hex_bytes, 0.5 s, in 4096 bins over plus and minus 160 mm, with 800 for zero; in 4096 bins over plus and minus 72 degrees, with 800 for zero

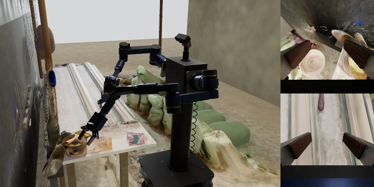R -289 815 1916, -13 86 49, 97 0 26, 72. L -320 732 1211, -53 67 -52, -73 -6 68, 74. Base. Camera 885, 0 34 94, 100 0 0

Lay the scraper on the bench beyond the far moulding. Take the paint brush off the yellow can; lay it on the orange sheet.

80080080080080080000080080080080080080001D7F46C1800
